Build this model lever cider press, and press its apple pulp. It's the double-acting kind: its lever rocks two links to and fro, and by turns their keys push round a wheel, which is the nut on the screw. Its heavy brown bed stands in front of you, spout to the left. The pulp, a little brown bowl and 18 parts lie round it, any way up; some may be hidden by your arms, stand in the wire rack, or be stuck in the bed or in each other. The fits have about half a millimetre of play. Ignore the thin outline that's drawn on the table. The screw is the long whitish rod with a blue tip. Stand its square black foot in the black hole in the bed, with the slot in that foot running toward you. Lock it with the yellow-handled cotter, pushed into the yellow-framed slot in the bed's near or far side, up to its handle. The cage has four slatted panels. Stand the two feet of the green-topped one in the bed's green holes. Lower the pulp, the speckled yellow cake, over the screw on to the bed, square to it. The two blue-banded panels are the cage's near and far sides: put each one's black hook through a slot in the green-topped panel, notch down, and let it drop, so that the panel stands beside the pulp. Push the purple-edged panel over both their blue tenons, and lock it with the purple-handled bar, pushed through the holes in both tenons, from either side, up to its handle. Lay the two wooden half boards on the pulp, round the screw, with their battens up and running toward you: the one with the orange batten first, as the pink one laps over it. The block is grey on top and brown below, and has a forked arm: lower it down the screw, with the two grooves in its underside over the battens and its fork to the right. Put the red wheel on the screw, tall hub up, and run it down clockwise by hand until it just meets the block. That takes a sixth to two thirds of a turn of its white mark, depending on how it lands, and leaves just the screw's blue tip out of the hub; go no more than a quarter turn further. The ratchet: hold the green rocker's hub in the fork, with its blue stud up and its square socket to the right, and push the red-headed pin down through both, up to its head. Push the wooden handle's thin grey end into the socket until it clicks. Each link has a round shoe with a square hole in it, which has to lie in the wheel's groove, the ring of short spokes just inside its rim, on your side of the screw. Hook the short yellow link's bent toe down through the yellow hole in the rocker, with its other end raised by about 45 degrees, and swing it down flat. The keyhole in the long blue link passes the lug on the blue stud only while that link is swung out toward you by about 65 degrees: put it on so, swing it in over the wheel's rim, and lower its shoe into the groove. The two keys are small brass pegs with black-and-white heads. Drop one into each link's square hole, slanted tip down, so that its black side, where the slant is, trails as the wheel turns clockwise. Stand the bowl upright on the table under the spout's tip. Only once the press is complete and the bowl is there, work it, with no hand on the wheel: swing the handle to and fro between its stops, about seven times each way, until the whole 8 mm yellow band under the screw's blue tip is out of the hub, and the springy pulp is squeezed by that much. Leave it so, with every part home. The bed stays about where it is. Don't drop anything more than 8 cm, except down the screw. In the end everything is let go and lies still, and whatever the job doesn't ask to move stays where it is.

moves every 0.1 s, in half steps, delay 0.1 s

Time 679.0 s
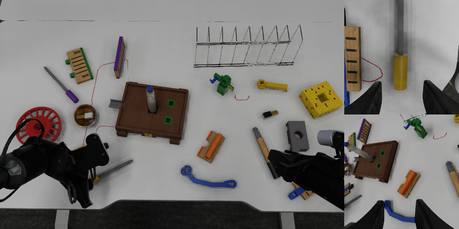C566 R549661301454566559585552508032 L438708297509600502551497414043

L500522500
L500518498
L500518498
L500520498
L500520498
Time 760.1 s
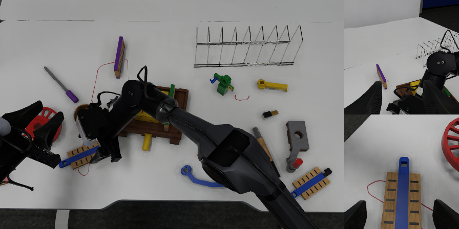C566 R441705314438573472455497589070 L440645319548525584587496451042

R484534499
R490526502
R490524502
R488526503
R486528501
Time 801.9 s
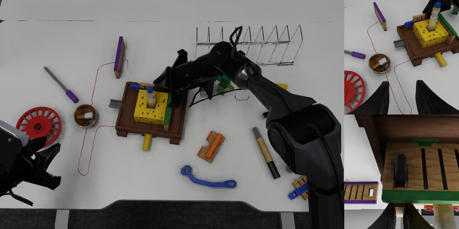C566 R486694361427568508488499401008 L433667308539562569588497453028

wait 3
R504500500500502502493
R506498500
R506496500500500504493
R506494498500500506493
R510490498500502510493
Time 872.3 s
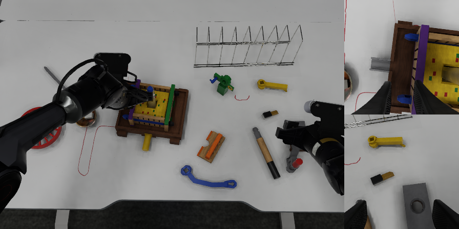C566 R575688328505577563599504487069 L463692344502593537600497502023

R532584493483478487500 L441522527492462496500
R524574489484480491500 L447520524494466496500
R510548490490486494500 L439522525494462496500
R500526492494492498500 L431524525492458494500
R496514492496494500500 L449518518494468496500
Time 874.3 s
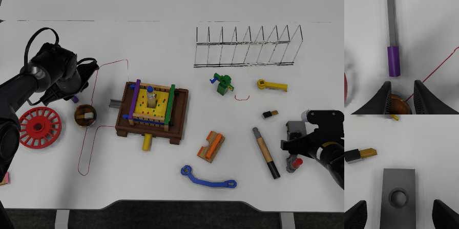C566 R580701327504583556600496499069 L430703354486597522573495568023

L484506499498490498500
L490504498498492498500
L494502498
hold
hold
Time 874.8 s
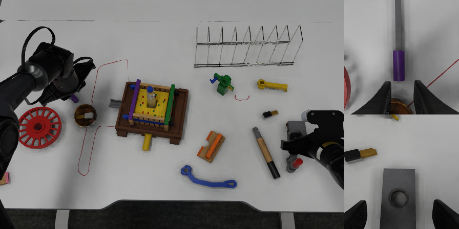C566 R580701327504583556600496499069 L429704354486597521571495570023

hold
hold
hold
hold
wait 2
L496516504500500500519
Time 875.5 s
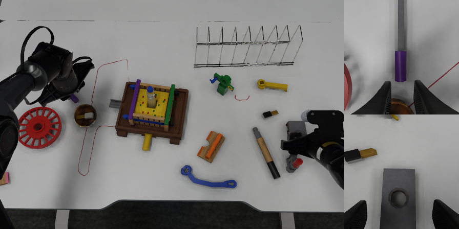C566 R580701327504583556600496499069 L428704354486597520570495572023

L492532504498500500519
L494528504498500500509
L496528508
L498526510
L499526512
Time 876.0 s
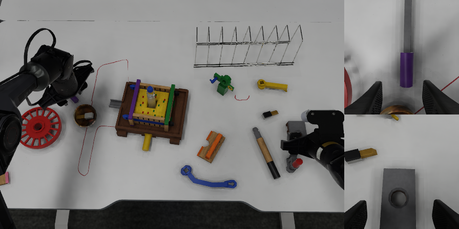C566 R580701327504583556600496499069 L427709353485598517569498572042

L498516510
L498514508
L498516508
L498518508
L496520508
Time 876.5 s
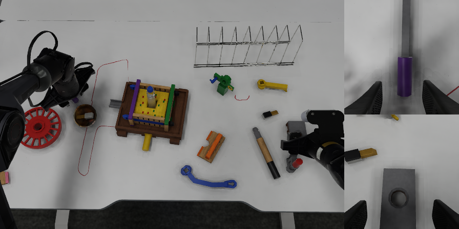C566 R580701327504583556600496499069 L427713354486598517569497573042

L496518508
L496514506
L498508506
L498504504
L498502502
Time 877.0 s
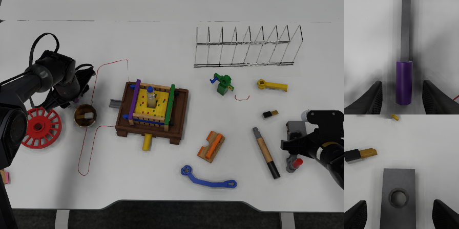C566 R580701327504583556600496499069 L427716355486598517568497573042

hold
hold
hold
hold
hold
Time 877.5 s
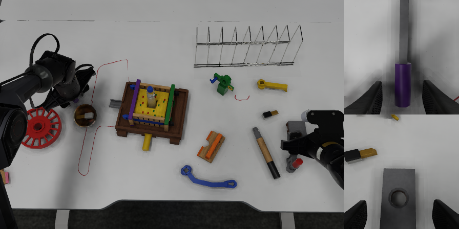C566 R580701327504583556600496499069 L427716356486597518569496572042

hold
hold
hold
L500498502502500500460
L500498502502500500460
L500498500500500500474
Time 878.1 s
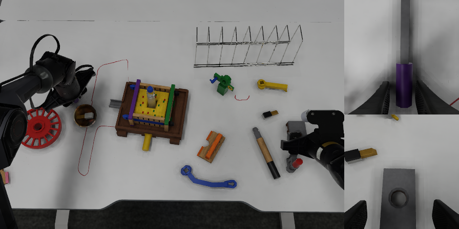C566 R580701327504583556600496499069 L426716355486597518569496572021

L500498500500500500485
L500498500500500500486
L500498500500500500486
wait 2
L500476500
L502454498
L511424487506504500490
L523404479510508500490
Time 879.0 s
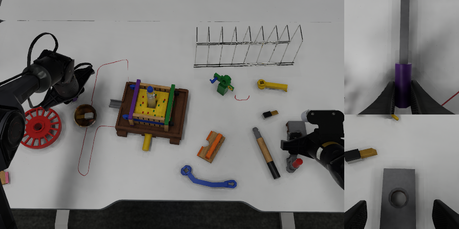C566 R580701327504583556600496499069 L426712356486597520569495572016

L540394464516514497490
L558396451518520497490
L571400443520526497490
L577404440524528497490
L581410438526532495490
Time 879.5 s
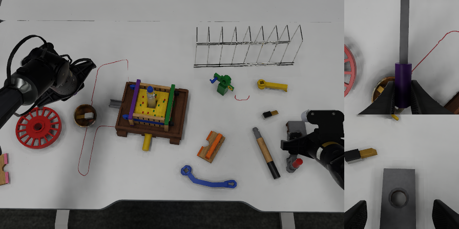C566 R580701327504583556600496499069 L435690348491594534576485563016

L583412440528534495490
L578428446526534493490
L572444449522532493490
L564456451518530495490
L562470447516530495490
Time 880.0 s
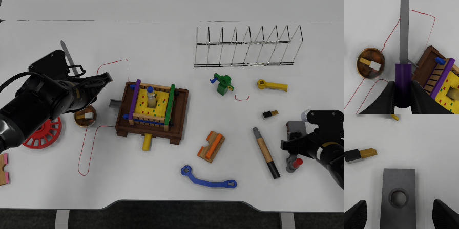C566 R580701327504583556600496499069 L449674336504587550586472542016

L561480441514532497490
L559488441512532497490
L553504438506532500490
L549518434502532500490
L547528430500532502490
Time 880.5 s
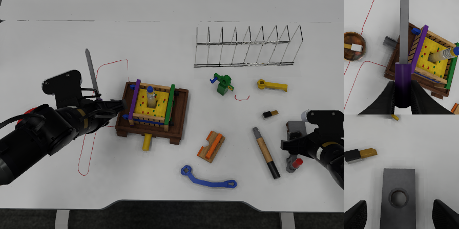C566 R580701327504583556600496499069 L459672324516583554593469521016

L534520454502522502490
L526528457498520504490
L522540453496522508490
L521552441492524510490
L515556443490524510490
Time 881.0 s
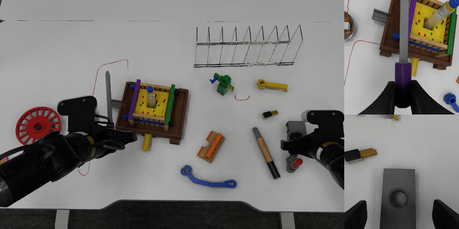C566 R580701327504583556600496499069 L463679312520585548596474506016

L512556449490520510490
L508546462492516510490
L509540470492514508490
L505536478492510508490
L505536478492510508490
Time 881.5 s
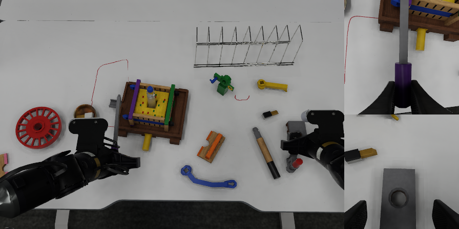C566 R580701327504583556600496499069 L463689303519590540598481497016

L503538478492510510490
L501538476492510510490
L501538478492510510490
L499538480492508510490
L499538480491508512490
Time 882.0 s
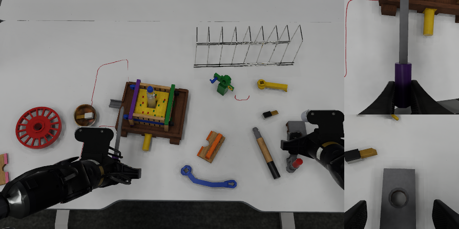C566 R580701327504583556600496499069 L461695299514593535599487493016

L499536482491508512490
L497534484490506510490
L497530484492506510490
L497528486492506508490
L499520488494504506490
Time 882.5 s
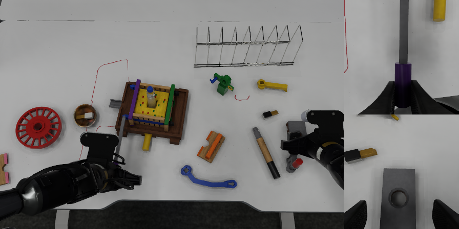C566 R580701327504583556600496499069 L460700296509595530599494491016

L500518490496504506490
L499520488494504506490
L499522488494504506490
L497522488494504506490
L500516490496504504490
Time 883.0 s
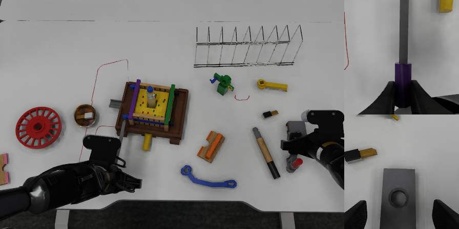C566 R580701327504583556600496499069 L458703295505596527599497490016

L502512492
L504508494
L504508494
L504508494
L504508494
L502506496
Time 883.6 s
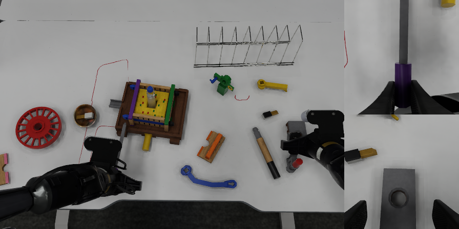C566 R580701327504583556600496499069 L458704294505596526599498489016

hold
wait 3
L502500506
L503500512498498500490
L505498514
L507494518
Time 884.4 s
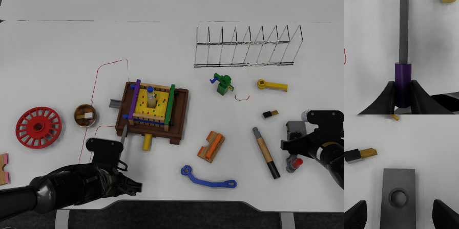C566 R580701327504583556600496499069 L458705294504597525599499488016

L507494522
L505494520
L505494514
L506494510
L506494508
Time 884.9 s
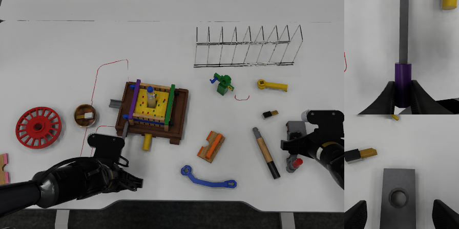C566 R580701327504583556600496499069 L459705296503597525599500488016

L504494508
L504494506
L502496504
hold
hold
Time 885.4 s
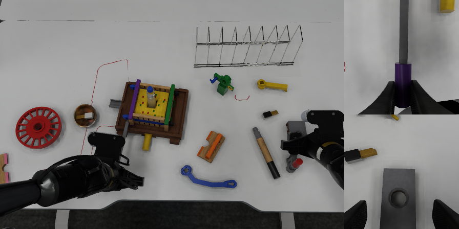C566 R580701327504583556600496499069 L459705296504597525599499489016

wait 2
L500500504
L500500506
L500500508
L500502508
L501502512
L501504514
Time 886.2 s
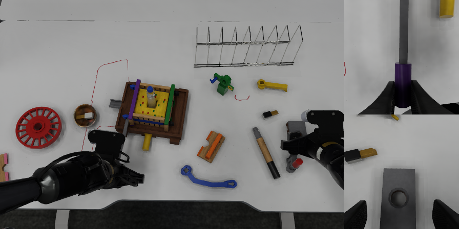C566 R580701327504583556600496499069 L460704298504597525599498489016

L501502514
L503502514
L505502516
L505502514
L503502516
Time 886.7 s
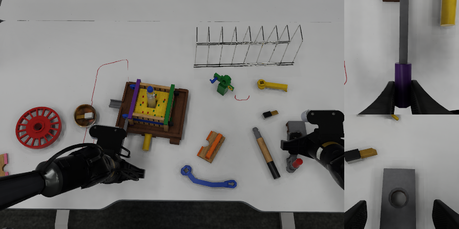C566 R580701327504583556600496499069 L460705301504597525599499489016

L503502516
L505500516
L505500516
L505500516
L503502514
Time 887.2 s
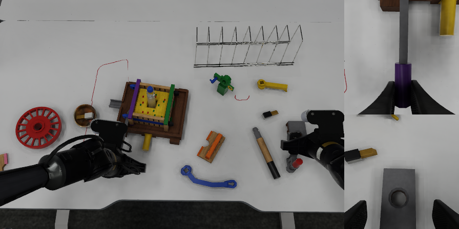C566 R580701327504583556600496499069 L460705304504597525599499489016

L503502514
L503502516
L503500516
L503500516
L503502516
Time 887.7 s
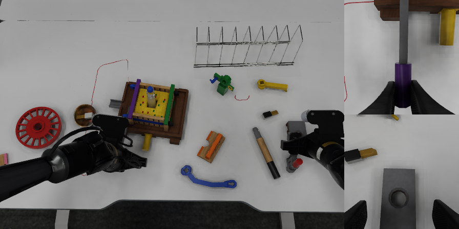C566 R580701327504583556600496499069 L461705307504597525599498489016

L503502514
L503502514
L503502514
L503502514
L503500514
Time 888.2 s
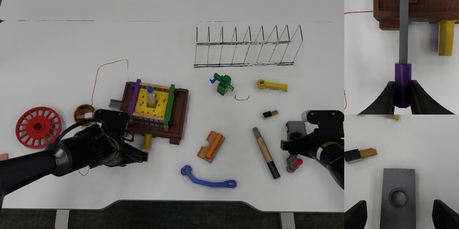C566 R580701327504583556600496499069 L461705311505597525599498489016

L501500514
L501502512
L501502514
L501502514
L501500512
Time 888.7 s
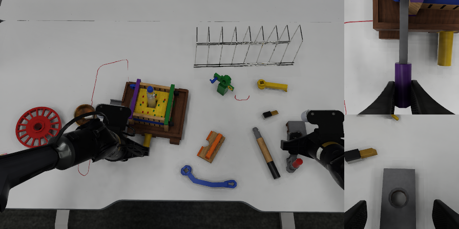C566 R580701327504583556600496499069 L462705314505597525599498489016

L501500512
L501500514
L501502514
L501502514
L501502514
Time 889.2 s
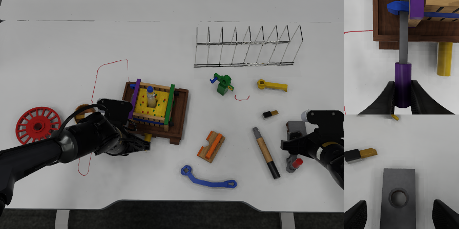C566 R580701327504583556600496499069 L463705317505597525599498489016

L501500512
L501500512
L501500514
L501502512
L501502512
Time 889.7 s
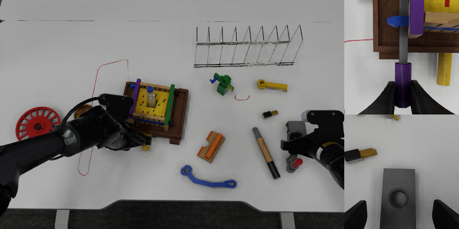C566 R580701327504583556600496499069 L463705320505597525599498489016

L501500514
L501500512
L501500514
L501502514
L501502512
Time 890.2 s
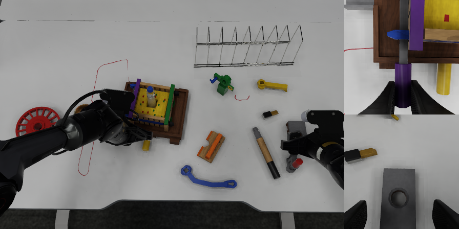C566 R580701327504583556600496499069 L464705323505597525599498489016

L501500512
L501500514
L501500512
L500502506
hold
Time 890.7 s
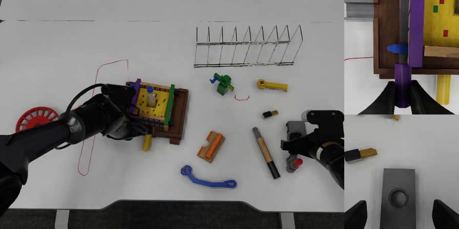C566 R580701327504583556600496499069 L464705326505597525599498489016

hold
hold
L498502494496500500490
L497502488492502502490
L497502488494502502490
L497504484
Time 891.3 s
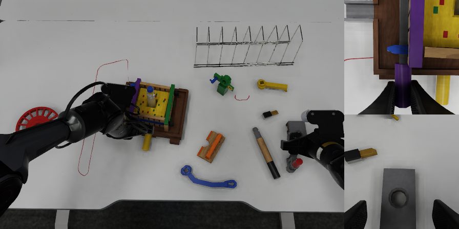C566 R580701327504583556600496499069 L464704326505597523599498489016

L499504480
L497506478
L497506474
L495506470
L494506466
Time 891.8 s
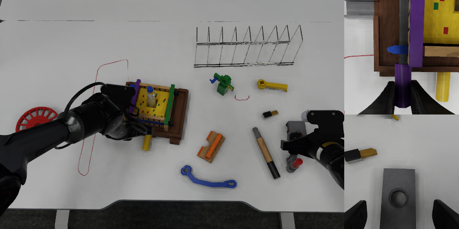C566 R580701327504583556600496499069 L464704325505597523599497489016

L494506466
L494508466
L494508466
L494506466
L494506466
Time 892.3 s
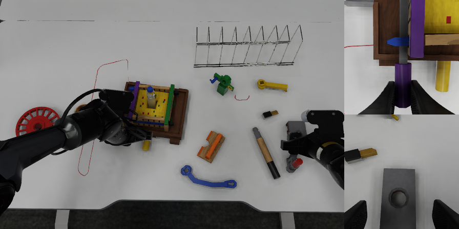C566 R580701327504583556600496499069 L463704321505597523599497490016

L494506466
L494506466
L495506468
L495504470
L495504472
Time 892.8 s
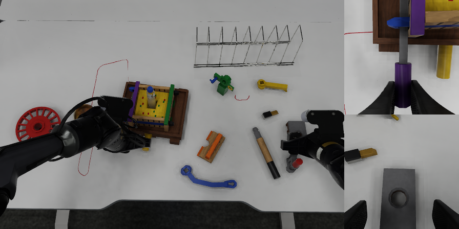C566 R580701327504583556600496499069 L463704317505597522599498489016

L495504472
L495506472498502502490
L495506472
L495506472
L495506470
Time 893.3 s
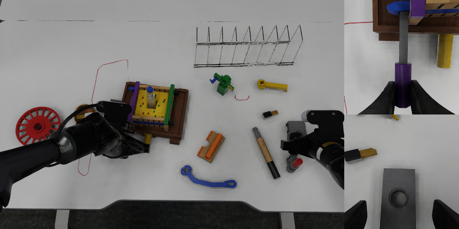C566 R580701327504583556600496499069 L462704314505597522599498489016

L495506470
L493506470
L493506470
L493506470
L493506470
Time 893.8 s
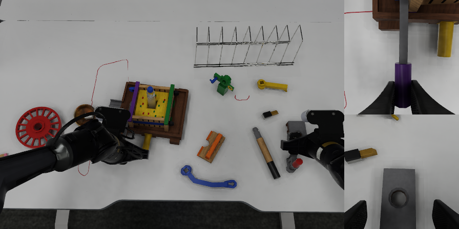C566 R580701327504583556600496499069 L462704310505597522599498489016

L493506470
L493506470
L493508470
L493508470
L493506470
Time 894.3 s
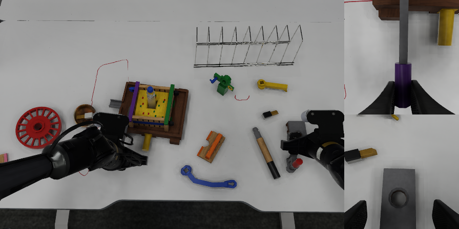C566 R580701327504583556600496499069 L461704306505597522599498490016

L493506470
L493506470
L493508470
L491508470
L491506470
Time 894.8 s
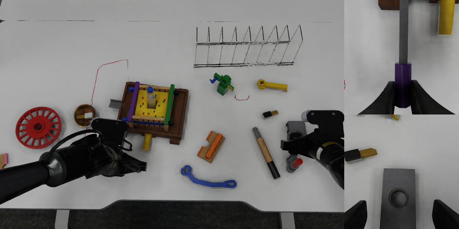C566 R580701327504583556600496499069 L461704303505597522599498490016

L493506468
L493506468
L491508470
L491508470
L491506470
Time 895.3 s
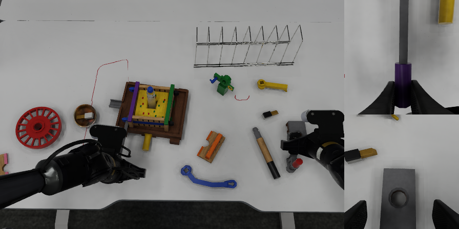C566 R580701327504583556600496499069 L460704300505597522599497490016

L491506470
L491506470
L491506470
L491506472
L491504480
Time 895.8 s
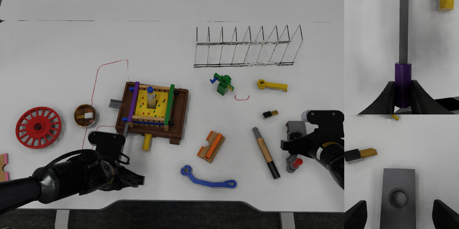C566 R580701327504583556600496499069 L460705295505597522599498489016

L491502486
L494502492
L494502492
L494502492
L494502492
